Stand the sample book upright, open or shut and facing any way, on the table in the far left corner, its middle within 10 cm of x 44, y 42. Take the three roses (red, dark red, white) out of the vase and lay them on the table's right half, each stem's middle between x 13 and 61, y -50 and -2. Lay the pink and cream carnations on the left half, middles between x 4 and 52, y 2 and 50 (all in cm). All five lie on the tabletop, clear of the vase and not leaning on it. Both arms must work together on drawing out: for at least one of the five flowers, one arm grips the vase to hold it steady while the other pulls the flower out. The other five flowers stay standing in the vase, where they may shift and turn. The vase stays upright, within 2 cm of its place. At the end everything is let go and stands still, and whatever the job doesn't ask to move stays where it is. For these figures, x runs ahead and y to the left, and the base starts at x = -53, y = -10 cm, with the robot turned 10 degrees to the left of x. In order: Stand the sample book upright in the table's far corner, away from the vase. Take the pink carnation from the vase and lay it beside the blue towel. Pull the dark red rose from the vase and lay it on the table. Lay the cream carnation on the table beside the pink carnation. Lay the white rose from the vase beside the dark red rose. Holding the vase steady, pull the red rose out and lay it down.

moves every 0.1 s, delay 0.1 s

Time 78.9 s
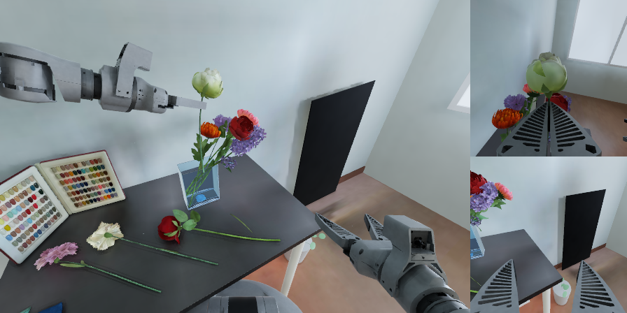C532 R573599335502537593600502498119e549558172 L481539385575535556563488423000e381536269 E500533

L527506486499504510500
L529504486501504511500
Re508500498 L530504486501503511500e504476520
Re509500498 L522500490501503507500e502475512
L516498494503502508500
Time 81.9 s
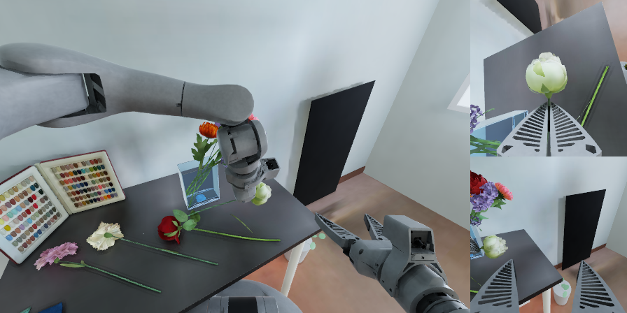C532 R573599335501537593600502498119e554558171 L510616369503589546529543414000e439501322 E500533

L500518509502499508500
L495527508501499509500
L494529506500499509500e542502498
L495525506500499508500e540497496
L504507509502500503500
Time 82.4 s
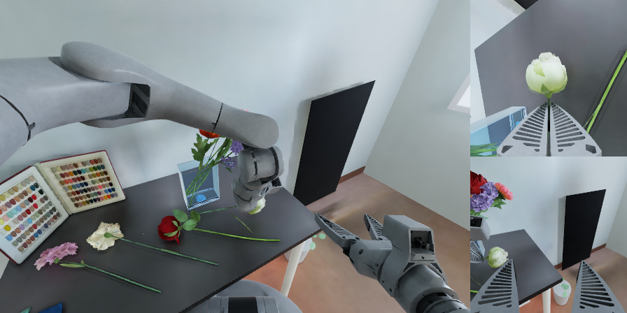C532 R573599335501537593600502498119e554558171 L507629373488588546524548415000e457502323 E500533

L503507505501500501500
L500511504e517496496
L500513503500499501500e519495495
Re507499499 L505504507
Re507499499 L502505504
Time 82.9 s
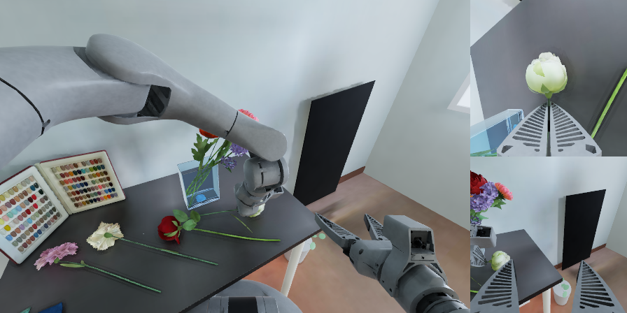C532 R573599335502537593600502497119e554558171 L507634374485587547523549416000e466502321 E500533

L500506502
L500506502e509498497
L501506502e510497497
L504502504
L501504503
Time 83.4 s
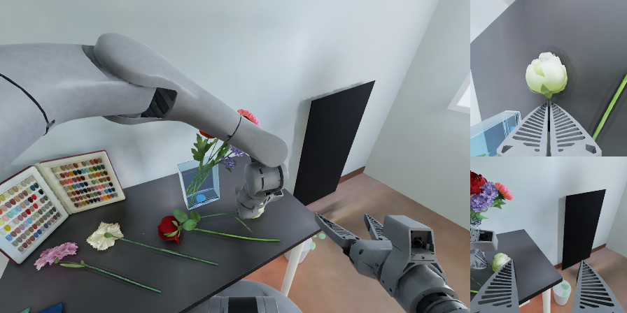C532 R573599335501537593600502498119e556558171 L507637374485587547523549416000e469502321 E500533

L500503502
L501501502
L501500502
L500500502
L500500502
L500500502
L500500502
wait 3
L500499502501500501520
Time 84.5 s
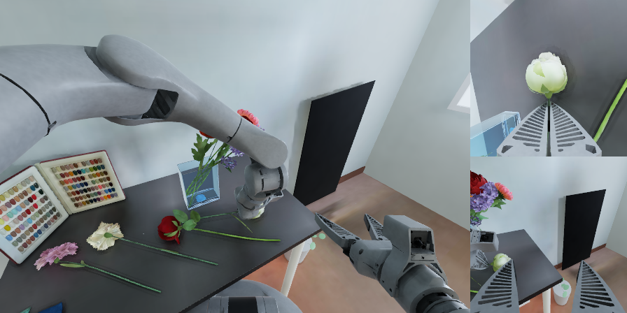C532 R573599335501537593600502498119e556557171 L507638375485587547523549416000e469502321 E500533

L500499504502500501520
L501491499501500501514
L502485493
L503473491
L502465491e501467490
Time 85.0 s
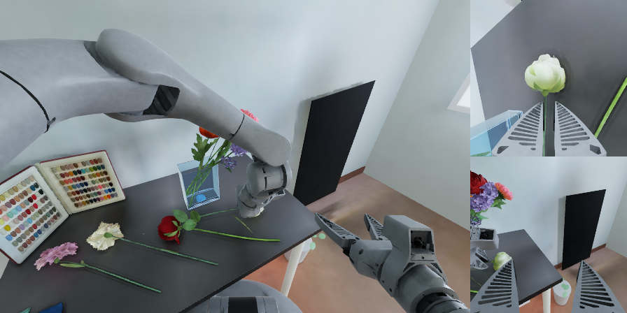C532 R573599335501537593600502498119e556558171 L508634374484586548523550417018e470499320 E500533

L501466494e502466488
R496498506500497500495 L502464497
R492495512500495499495 L500463496
R489493516500494499500e518526515 L499461496500500499500
R484489523501491499500e525537525 L494472495498500498540
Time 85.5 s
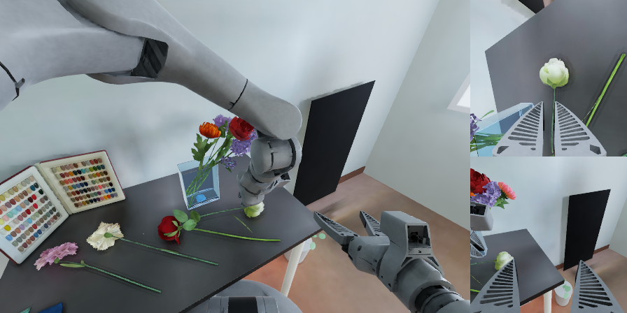C532 R571599337498538592600501502114e559563174 L509617371485586548523551417018e469486315 E500533

R479487528501488498500 L490484494497500497540e481479493
R477485531501487497500 L489488495497501496540e478482495
R486488521501492498500 L494490499499501497540
R486486520501493497500 L488490498497500495540
R480486524500490496500 L482489495495500492536
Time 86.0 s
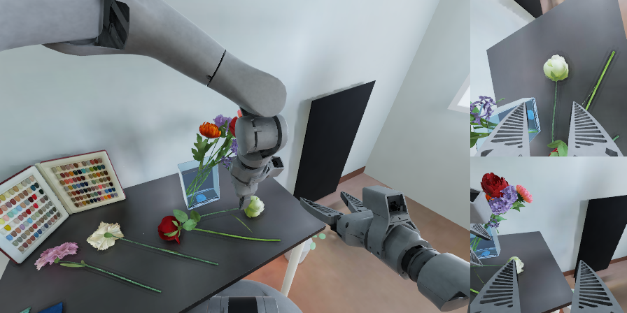C532 R563595348484539591598498518114e571581190 L505610368490589544524545414090e458477313 E500533

R477482529501488496500 L475486494494499491521
R487487520501493497500 L483490496496499495509
R487486519501494496500 L481487500497498494500
R480485522500491495500e529514560 L475482502496499491500
R477483524500490494500e531510568 L469480503496498490500
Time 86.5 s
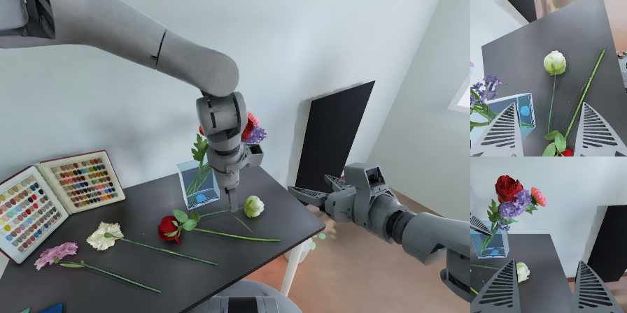C532 R554589359472541587594493533114e581593214 L496605367502593536530534411117e437475311 E500533

R483483523501492493500 L469481507497497489500
R482483520501493494500 L469481510497497489500
R485485516500494495500 L472483510498498491500
R488486513500495496500e523490544 L472486512498498491500
R489488512500496496500 L471488515498498489500
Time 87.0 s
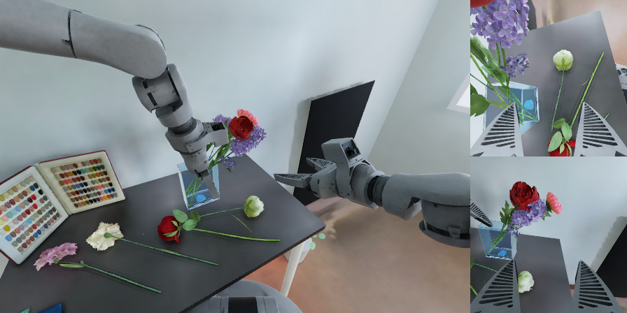C532 R545583368464544582588486546114e592594242 L481597371518594531537523410117e410478300 E500533

R495490511500497495500 L474488516499497490500
R494491510500497496500 L474490518500497489500
R493492509500497496500 L473493522500498488500
R492491508500497496500e520480527 L471493523499498487500
R491489509500497495500e521476532 L472496524499498487500
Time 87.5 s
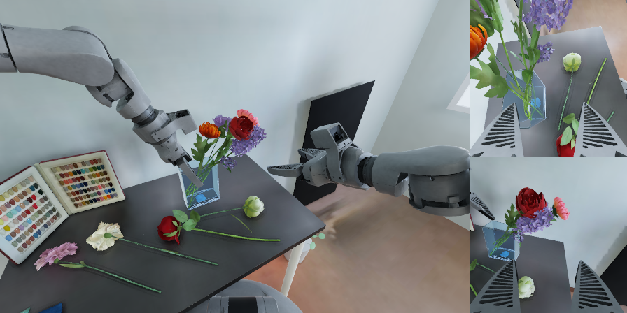C532 R540579372462547579584482551114e603587258 L468593380535589528542512410117e396485291 E500533

R490486511500497494500 L471501525500498487500
R490484513500497494500 L471504524500499488500e489524498
R496488510501498496500e515477520 L481503514500499493500e494516500
R493483511501497495500e515470527 L484509509498499494500
R483482510498495493500 L484506513499500492500
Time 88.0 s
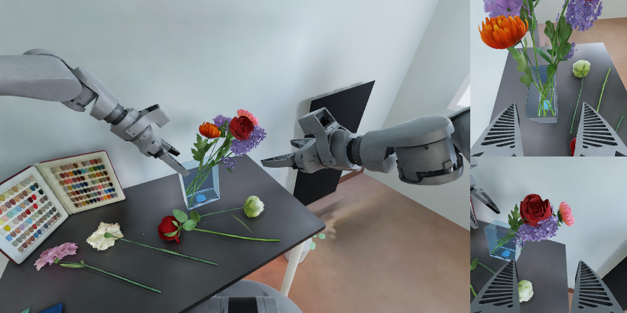C532 R534575375461552576579477556114e611574273 L456593390550582528545504411117e391493288 E500533

R485471517500496492500 L487505511500500495500
R487467518501497492500e509445545 L496503503
R487467515501497492500e508442540 L501500501
R490462518502498493500
R486462515500498493500
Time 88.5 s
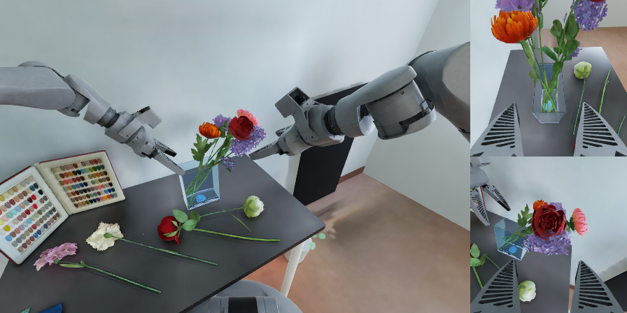C532 R525567379463562569571471564114e614553293 L452594393555579528545500410117e391496290 E500533

R483466511499497493500e489445534
R490470510502498496500e497457518
R492471508502499497500
R490482504499499495500
R489480504500498496500
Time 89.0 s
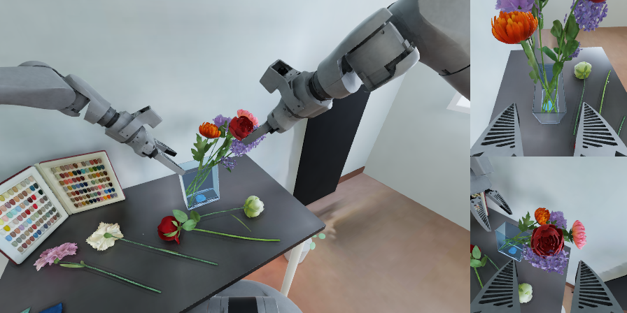C532 R519557383466567566566467567114e610533306 L452594393555579528544500410117e391496290 E500533

R491483503500498497500e496467507
R494491502499499497500e501469503
R497482506502500498500
R497487504501500498500
R496494500
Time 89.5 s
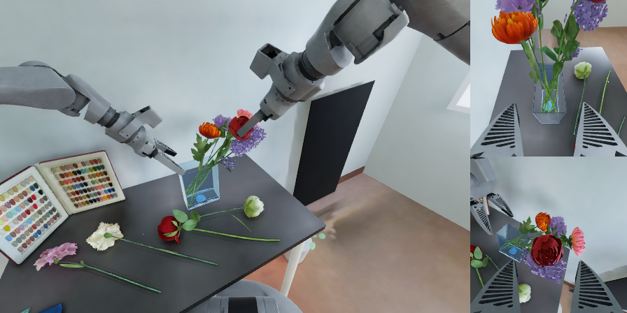C532 R515551384468570564564466569114e607521309 L452594393555579528544500410117e391496290 E500533

R497495500499499498500e501478499
R497497500499499497500e502474497
R498486505 Le503495501
R498490503 Le503495501
R499498501 L501495503
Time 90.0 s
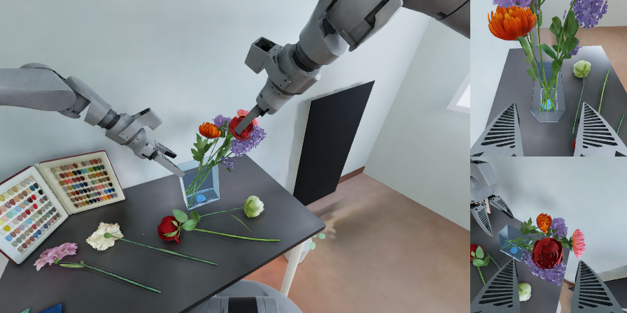C532 R514549384470571563562465570114e607513310 L452595392555579527544500410117e392495290 E500533

Re502491498
Re502492498 L499502499
R501495502 L499502499
R501499501
hold
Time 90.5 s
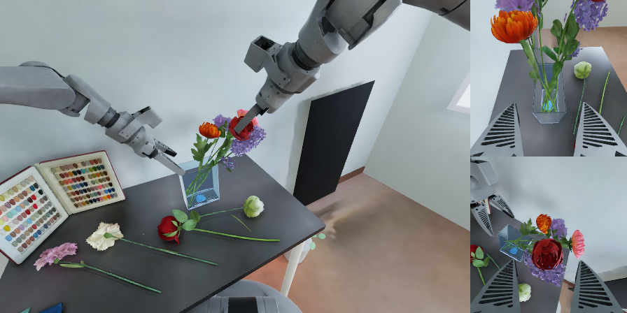C532 R514549384470571563562465570114e607511309 L452595393555579528544500410117e392495290 E500533

hold
hold
L503505501
L506510503499499499500
R498505504 L510518503
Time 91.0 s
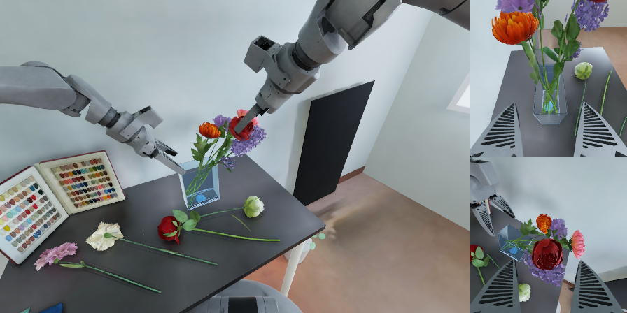C532 R514549384470571563562464570114e607511309 L453595394555579528545500411117e392495291 E500533

R495510508499499499500e500491499 L513522505
R491519512e498493501 L515522505
R488511519 L514522504
R487518518 L511518503
R487524515 L509513502
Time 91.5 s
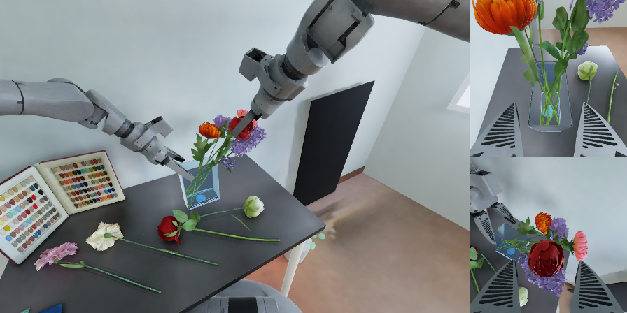C532 R511555390470572563561463570114e605510310 L459604397555579528545500411117e396498297 E500533

R489523514e492506505 L505507501
R490521513e493503504 L502503500
R491510512
R492508509
R496507504499500500495 L501501499500500500495
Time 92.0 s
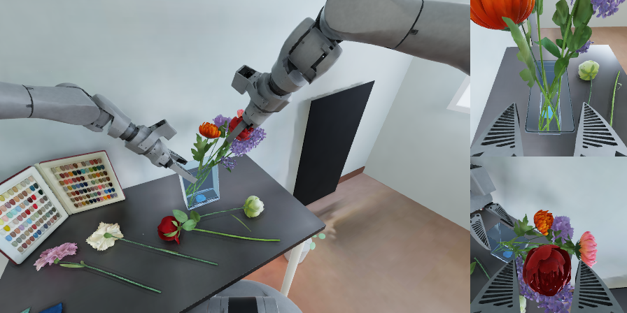C532 R507564397470572563561464570114e602514313 L460607397555579528545500411117e397499299 E500533

R498504501499500500495 L501501499500500500495
R499502500500500500493 L501501499500500500493
R500502500500500500493 L501500499500500500493
R500502500500500500493 L500500499500500500493
R500502500500500500493 L500500500500500500493
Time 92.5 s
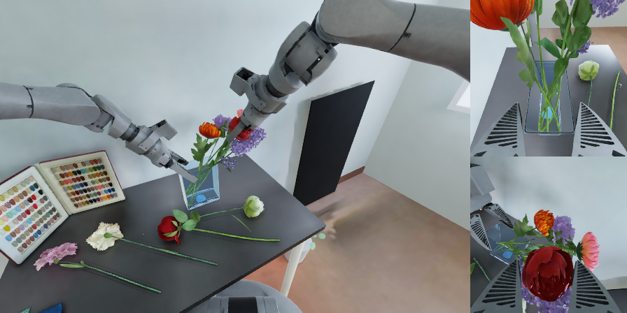C532 R506565398470572562561464571101e601514314 L460607397555579528545500411106e397499299 E500533

R500501500500500500493 L500500500500500500493
R499500500500500500493 L500500500500500500493
R499500500500500500493 L500500500500500500493
R500500500500500500493 L500500500500500500493
R500500500500500501493 L500500500500500500493
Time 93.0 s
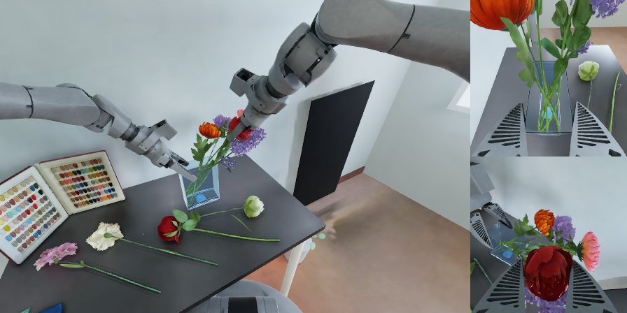C532 R506566398470572562561464571086e601515314 L460607397555579528545500411095e397499299 E500533

R500500500500500501493 L500500500500500500495
R500500500500500500493 L500500500500500500495
R499499500500500500493 L500500500500500500507
R499499500500500500493
R500499500500500500493
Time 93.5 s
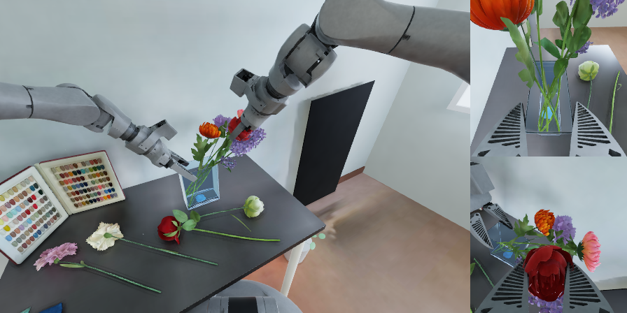C532 R506566398470572562561464571071e601515314 L460607397555579528545500411095e397499299 E500533

R500499500500500500493
R500499500500500500493
R500499500500500500493
R500500500500500500493
R500500500500500500493
